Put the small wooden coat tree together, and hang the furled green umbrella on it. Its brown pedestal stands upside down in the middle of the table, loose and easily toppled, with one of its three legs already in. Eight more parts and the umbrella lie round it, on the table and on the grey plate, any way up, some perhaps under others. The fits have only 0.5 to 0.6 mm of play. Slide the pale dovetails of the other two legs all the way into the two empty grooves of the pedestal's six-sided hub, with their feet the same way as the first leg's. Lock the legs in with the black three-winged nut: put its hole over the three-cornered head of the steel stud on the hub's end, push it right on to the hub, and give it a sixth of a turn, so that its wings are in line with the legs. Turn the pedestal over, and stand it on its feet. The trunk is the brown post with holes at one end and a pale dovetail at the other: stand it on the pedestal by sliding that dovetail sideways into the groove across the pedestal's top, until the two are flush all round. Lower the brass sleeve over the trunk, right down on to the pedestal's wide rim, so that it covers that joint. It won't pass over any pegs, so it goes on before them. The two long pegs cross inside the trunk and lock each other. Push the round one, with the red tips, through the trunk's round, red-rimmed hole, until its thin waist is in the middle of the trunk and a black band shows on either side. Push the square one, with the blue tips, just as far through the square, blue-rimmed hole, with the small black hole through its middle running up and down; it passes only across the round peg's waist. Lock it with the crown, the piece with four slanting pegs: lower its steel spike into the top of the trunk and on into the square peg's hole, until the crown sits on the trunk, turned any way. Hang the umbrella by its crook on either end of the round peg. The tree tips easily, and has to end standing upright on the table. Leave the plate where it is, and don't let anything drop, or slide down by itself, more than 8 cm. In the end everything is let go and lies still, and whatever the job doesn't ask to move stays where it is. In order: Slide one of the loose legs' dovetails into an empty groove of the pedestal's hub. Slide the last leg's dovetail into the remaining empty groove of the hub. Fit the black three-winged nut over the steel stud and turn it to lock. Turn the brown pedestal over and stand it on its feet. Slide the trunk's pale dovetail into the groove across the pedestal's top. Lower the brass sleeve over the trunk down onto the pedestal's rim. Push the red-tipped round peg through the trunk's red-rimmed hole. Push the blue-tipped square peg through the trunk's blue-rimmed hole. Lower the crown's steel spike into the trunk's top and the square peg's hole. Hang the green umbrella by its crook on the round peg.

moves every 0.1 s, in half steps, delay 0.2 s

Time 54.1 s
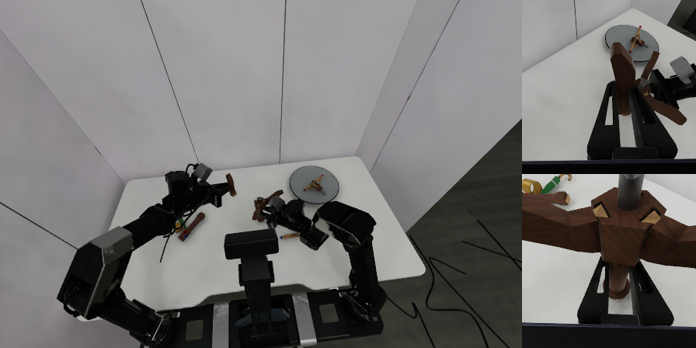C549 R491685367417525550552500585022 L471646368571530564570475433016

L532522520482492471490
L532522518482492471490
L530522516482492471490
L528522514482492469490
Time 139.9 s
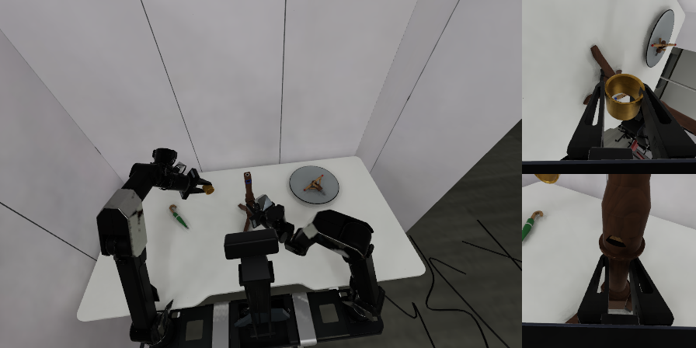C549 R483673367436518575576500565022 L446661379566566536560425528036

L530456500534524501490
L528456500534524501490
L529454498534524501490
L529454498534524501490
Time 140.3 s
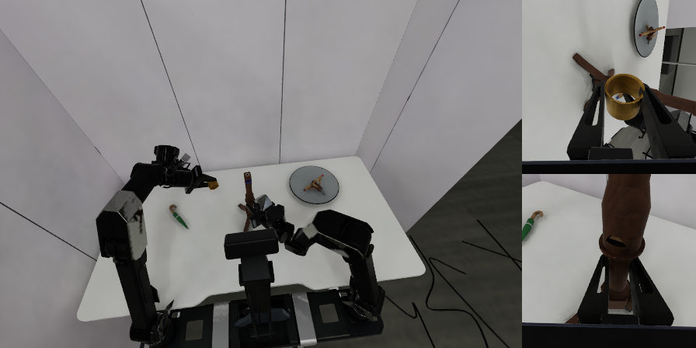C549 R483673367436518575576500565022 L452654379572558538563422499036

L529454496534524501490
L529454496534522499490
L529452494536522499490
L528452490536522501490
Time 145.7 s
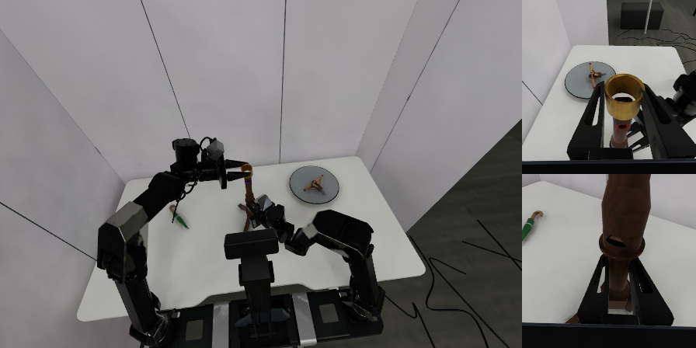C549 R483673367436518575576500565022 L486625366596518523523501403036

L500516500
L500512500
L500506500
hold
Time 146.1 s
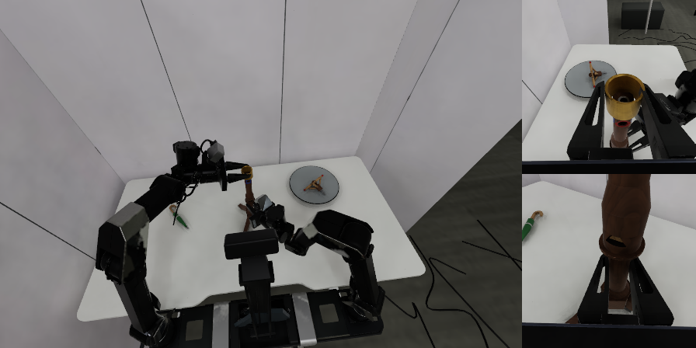C549 R483673367436518575576500565022 L486627366596518523523501403036

hold
hold
L500530500
L500560498
L500582498
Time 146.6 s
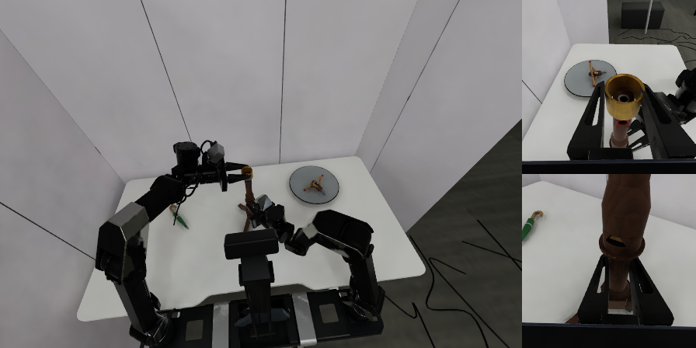C549 R483673367436518575576500565022 L486628366596517523523503403036

L500582500496498501490
L500578500
L500578500
L500574502
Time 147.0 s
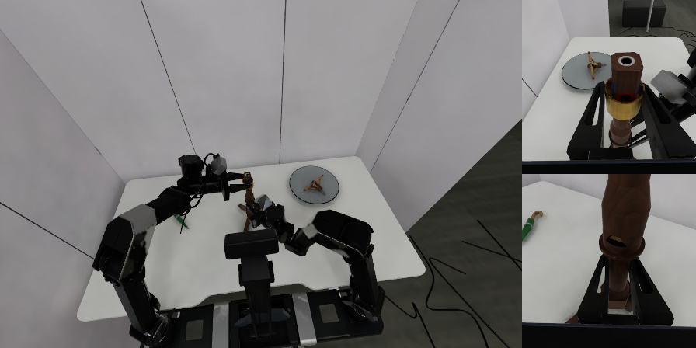C549 R483673367436518575576500565022 L486642366596517524524502403036

L500570502
L500556502
L500546502
L499538504
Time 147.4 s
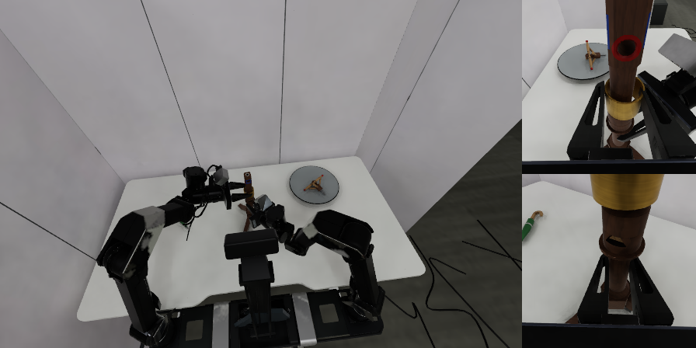C549 R483673367436518575576500565022 L486653366596517524524502403036

L500536502
L500526502
L500524502
L500526502
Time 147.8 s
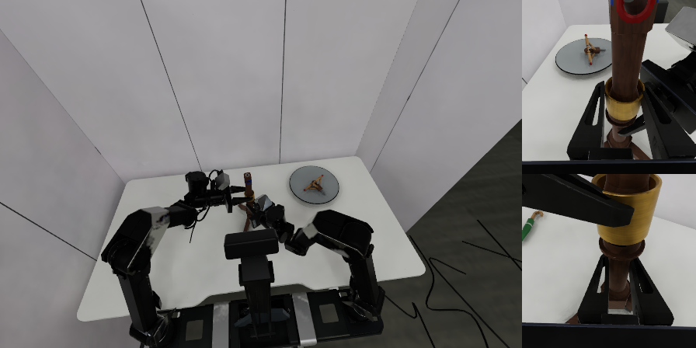C549 R483673367436518575576500565022 L486657366596517524524503403036

L498528500
L500522500
L500516500
L500504500498502500490
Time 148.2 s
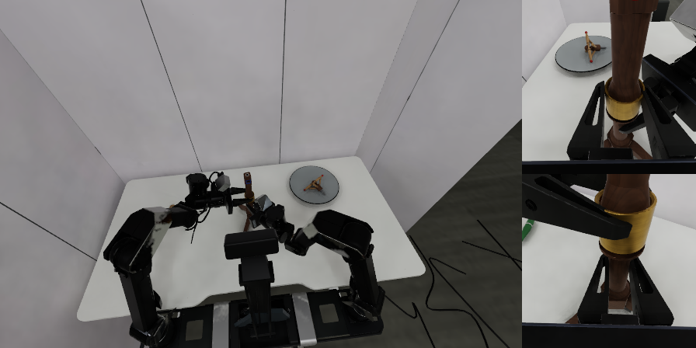C549 R483673367436518575576500565022 L486660366596517524524503403036

L502494500500502498490
L500496500
hold
hold
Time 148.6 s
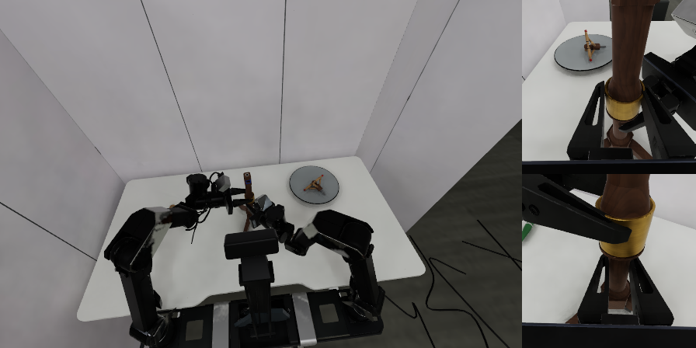C549 R483673367436518575576500565022 L486660366596517524524502403036

hold
L502500500500502500514
L502500500500500500514
L502500500500500500512
hold
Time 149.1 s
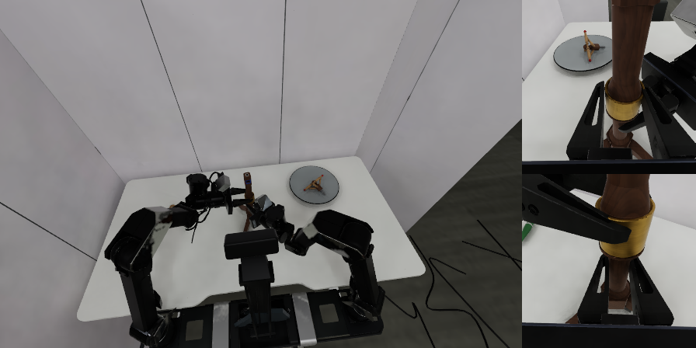C549 R483673367436518575576500565022 L486660366596517523523502403047

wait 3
R498502502500500498490
R498504502
R498504502
hold
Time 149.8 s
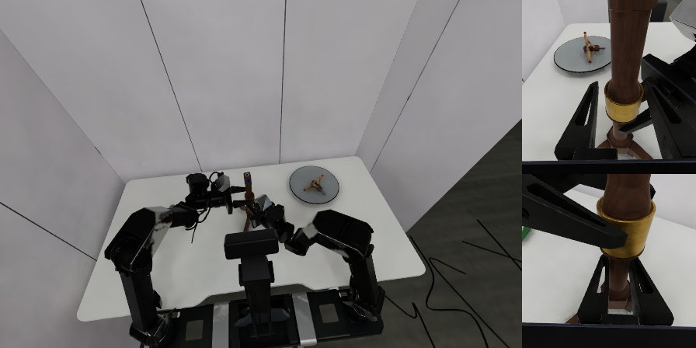C549 R483673367436518575576500565022 L486660366596516523523502403048

R500504502498500498522
R500504502498500498522
R500502502500500500518
hold
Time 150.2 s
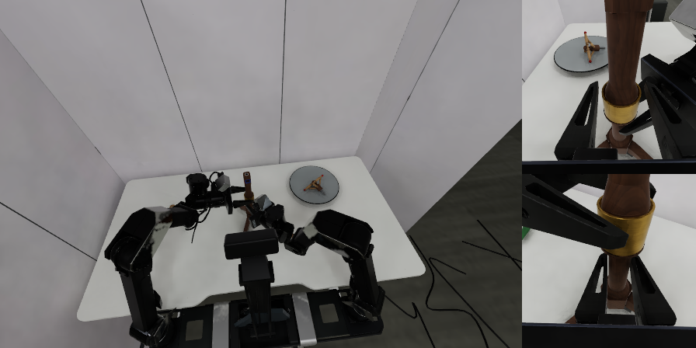C549 R483674367436519575576500565039 L486660366596517523523502403048

hold
hold
hold
hold
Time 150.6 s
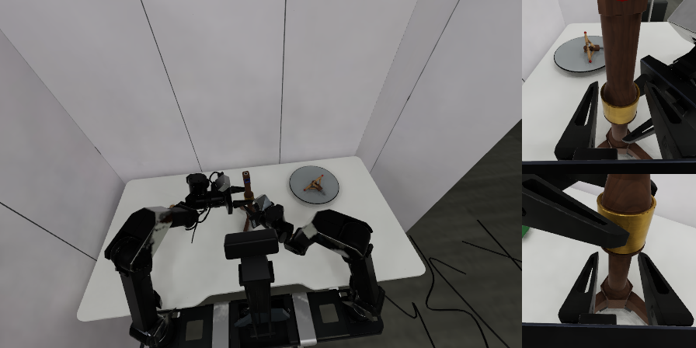C549 R483674368437519575576500565043 L486660366596517523523502403048

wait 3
R519494478 L478498495
R540486457498502500500 L457494490
R541482453 L453492490
R547486480488508502500 L450480485503486496500
R561498508473518502500 L445472476503476492500
R561502539471526502489 L461468473507470491500
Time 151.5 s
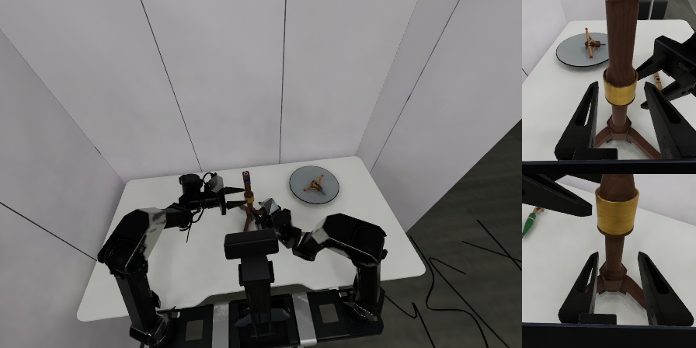C549 R490672362438522575578503563043 L479659365595517526526501403048

R547500559475528505489 L482466471510466489500
R539504568475530505494 L505470474508468487500
R539508570475530505500 L515474478508470487500
R524502544488518502500 L514484484507484493500
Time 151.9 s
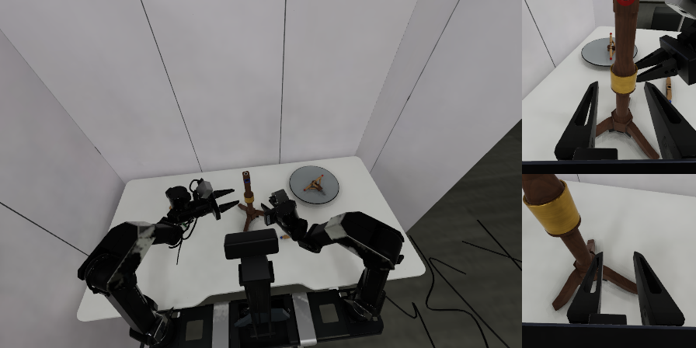C549 R501674371452537580588516546033 L473654362586508550550502413048

R527502542487520504500 L527488494505484493500
R538506549479526505500 L539484511507472491500
R529502540488518502500 L536490501505486495500
R533500539487520504500 L521504495
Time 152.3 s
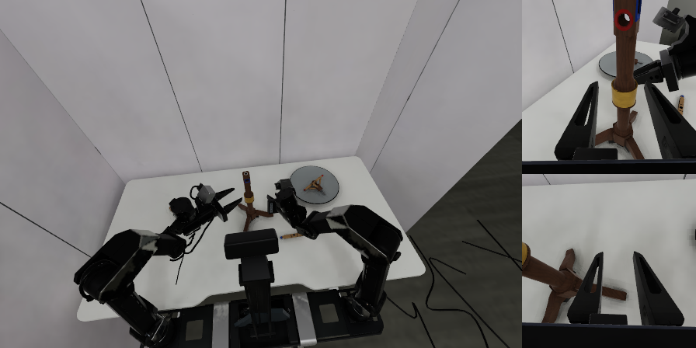C549 R507675380464546581593523528033 L477649363575499566566503425048

R543504544481528508500 L504502501
R558500552481534508500
R562498549481532508500
R565498543481532508500
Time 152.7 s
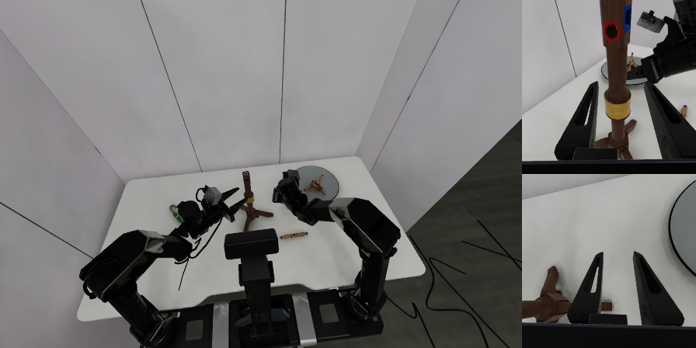C549 R515676388476554580595529509033 L479650362575499566566502425048

R567496541481534508500
R568494535481534509500
R568494531483536510500
R571492524485536508500
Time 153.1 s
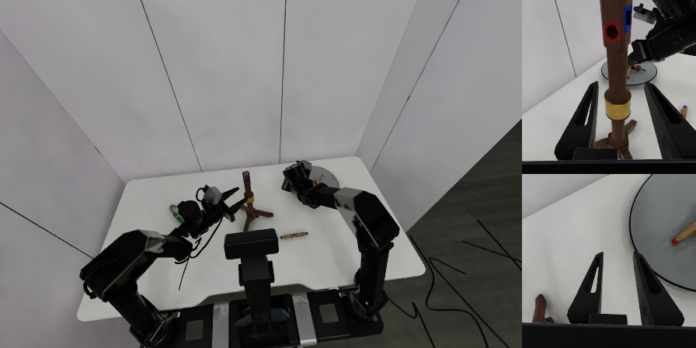C549 R529676395491565576592534482033 L480650362575499566566502425048

R572492520485534508500
R575492516485534508500
R573492512485536508500
R567494509485536508500
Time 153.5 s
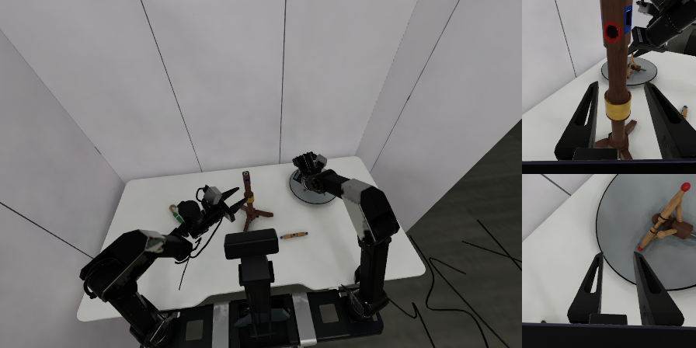C549 R543675398504573568582536456033 L480650362575499566566502425048

R559498508489532507500
R541500508493522505500
R523512509494516503500
R508522513496512503500
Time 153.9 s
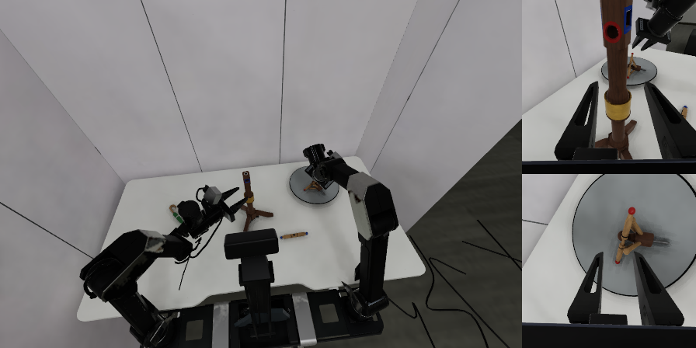C549 R554674399514579560569536437033 L480650362575499566566502425048

R504528515496510503500
R504522513496510503500
R505514511498508502500
R503514508498506502500
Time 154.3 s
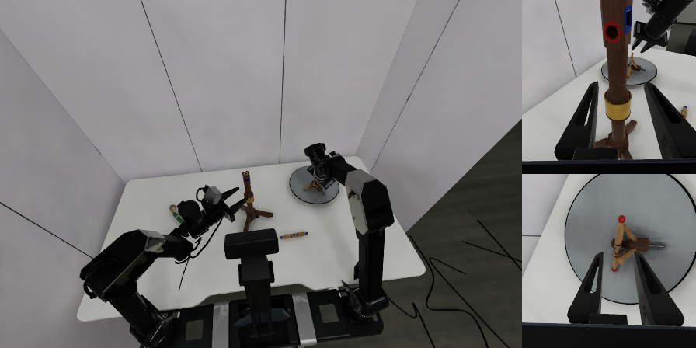C549 R556678402516581556563535431033 L480650362575499566566502425048

R503514506498508502500
R503514508498508502500
R503514508498506502500
R501508504
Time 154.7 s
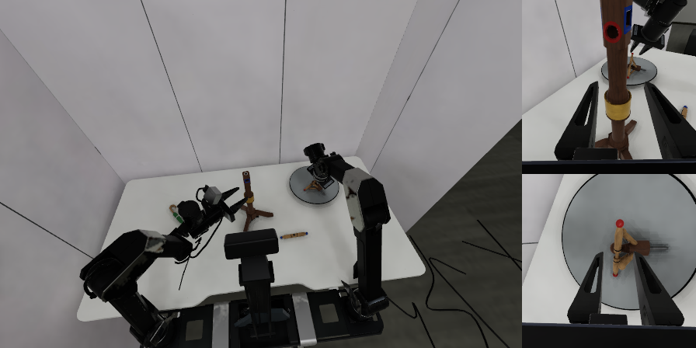C549 R556680403518582554560535428033 L480650362575499566566502425048

hold
hold
hold
R501512506 L509502509
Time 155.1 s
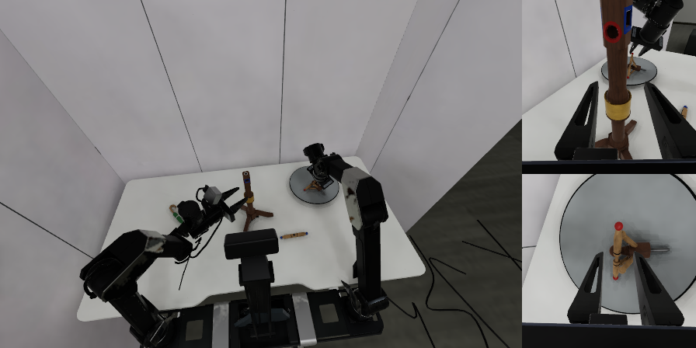C549 R556682404518582554559535427033 L480650362575499566566502425048

R502520512 L516502516
R504526513498498500500 L518504519496500499500
R505524509 L516506516
R503518506 L513504512
R501516504 L513504510
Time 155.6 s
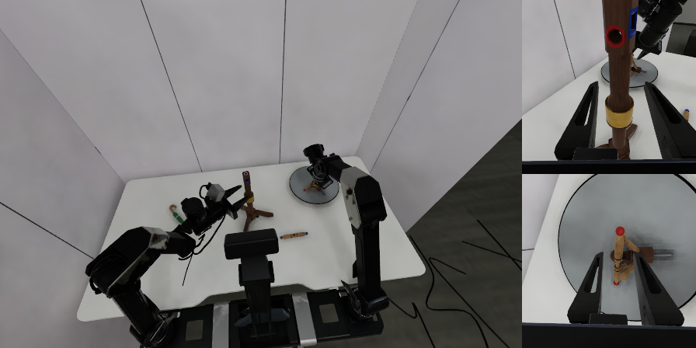C549 R557685406518583554559535427033 L482650365575500566566501425048

R501516506498500502500 L513504510
R503516506 L513502510
R503516506 L511502510
R501508504 L507502507
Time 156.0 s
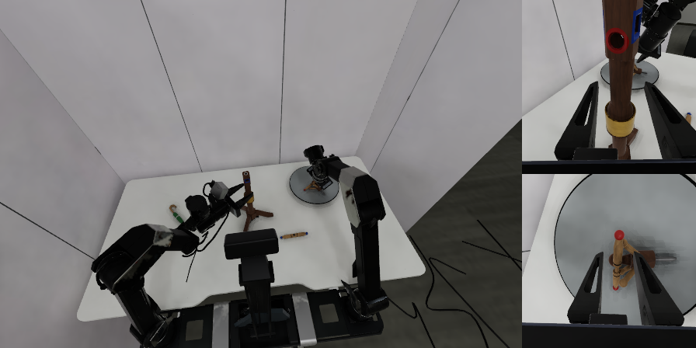C549 R557688407517583553558534426033 L484650367575500566566501425048

R500504502 L502504502
R500502500498498500467 L500502500498498500460
R500504500498498500467 L500502500498498500460
R500502500500500500481 L500500498500500500466
